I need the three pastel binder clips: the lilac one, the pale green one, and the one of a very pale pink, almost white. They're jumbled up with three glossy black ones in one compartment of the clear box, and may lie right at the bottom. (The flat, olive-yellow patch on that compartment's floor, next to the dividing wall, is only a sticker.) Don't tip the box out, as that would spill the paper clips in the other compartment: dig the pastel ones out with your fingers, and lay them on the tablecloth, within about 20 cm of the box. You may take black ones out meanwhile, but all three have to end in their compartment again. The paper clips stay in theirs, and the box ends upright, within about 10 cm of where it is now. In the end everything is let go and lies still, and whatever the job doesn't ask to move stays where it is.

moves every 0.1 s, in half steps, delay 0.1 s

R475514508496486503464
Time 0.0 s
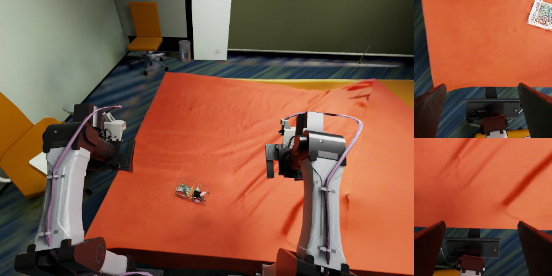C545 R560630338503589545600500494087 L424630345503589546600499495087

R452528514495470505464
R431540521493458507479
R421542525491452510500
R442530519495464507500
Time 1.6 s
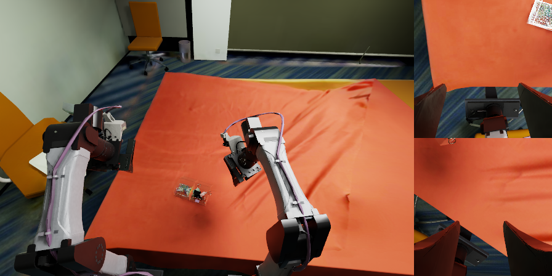C545 R529650347473595519583512555052 L424630345503589546600499495087

R437520524497462507500
R433518525497458507500
R440512518499466506500
R438520518495462507500
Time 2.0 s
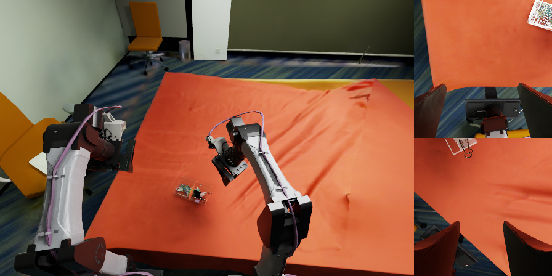C545 R518657351470595508569516571052 L424630345503589546600499495087

R432520519495460505500
R440516520497466507500
R442522516497468507500
R450516516497472507500
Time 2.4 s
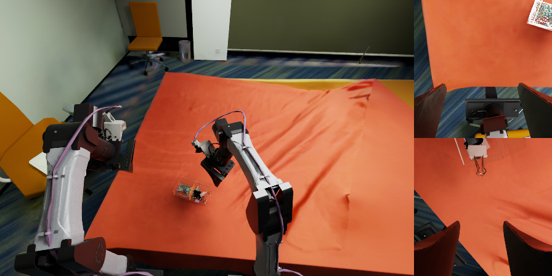C545 R510662353469595498555519581052 L424630345503589546600499495087

R448516517497472507500
R454516514497476505500
R465516512499484506500
R474514512501492506500
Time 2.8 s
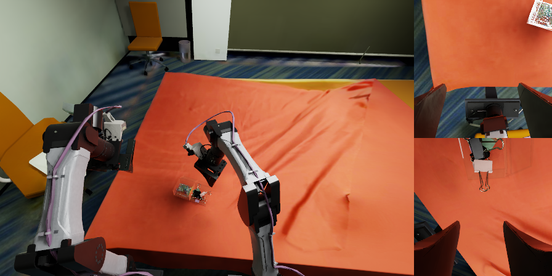C545 R504666355470595491545522586052 L424630345503589546600499495087

R477512510501496506500
R477514510501496506500
R477516508501496506500
R477518506
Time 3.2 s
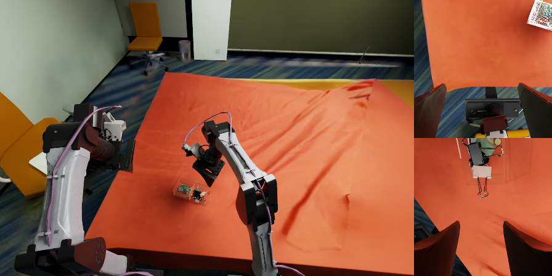C545 R503667356470595492544521587052 L424630345503589546600499495087

R478522504
R482522501494498503500
R484520499494498503500
R486514498
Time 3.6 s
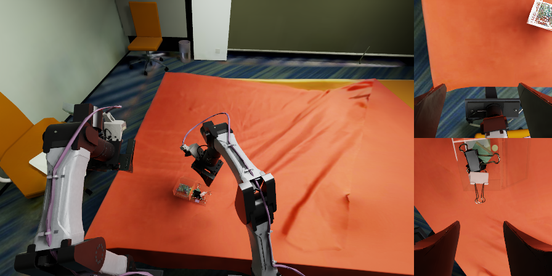C545 R501669358469595493543521588052 L424630345503589546600499495087

R485510496
R487508496
R487508496
R488508498
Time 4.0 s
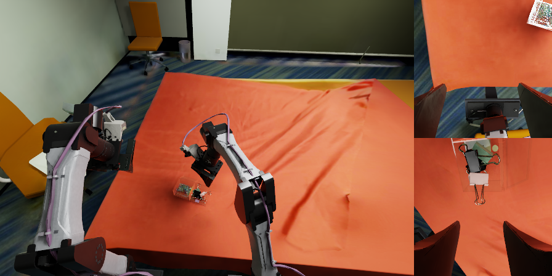C545 R501670358470595492543521588052 L424630345503589546600499495087

R488506498
R488506498
R488506498
R488506498
R488506498
R488506498
R490506500
R494502499
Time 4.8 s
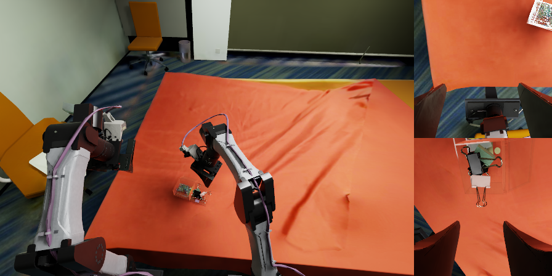C545 R500670357469595491542522588052 L424630345503589546600499495087

hold
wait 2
R496506501500500502489
R496512499500498502489
R497514496498498500494
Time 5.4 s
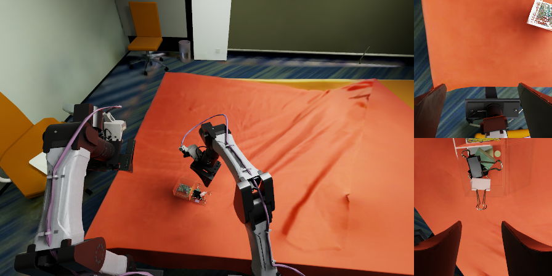C545 R499671358468594491542523588045 L424630345503589546600499495087

R497512494
R495514497498498502500
R497514494
R497514494
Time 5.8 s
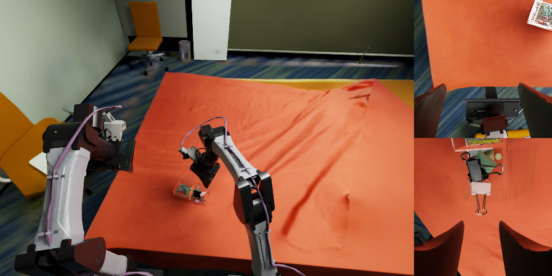C545 R499674357468594490541524588042 L424630345503589546600499495087

R497514496498498502500
R497512494
R497510494
R495512495498496502500
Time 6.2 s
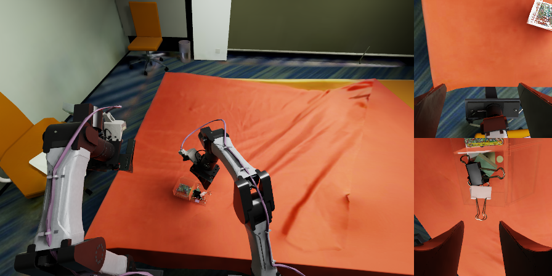C545 R498677357467594489541525588042 L424630345503589546600499495087

R495510495
R495512497
R497514496
R497514494
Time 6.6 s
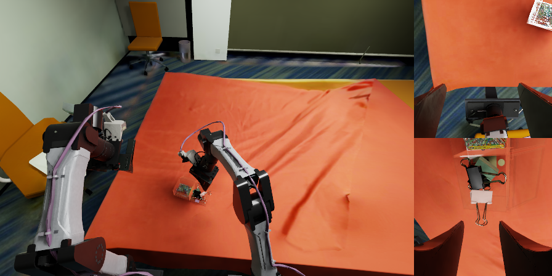C545 R497679357466593488540526588042 L424630345503589546600499495087

R497514494
R497514494
R497510496
R497510494
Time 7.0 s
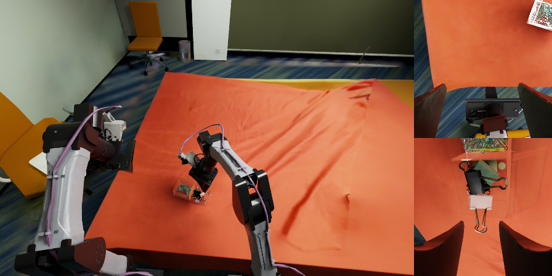C545 R497682356466593488540526588042 L424630345503589546600499495087

R495512497
R497512494
R497510494
R497512494
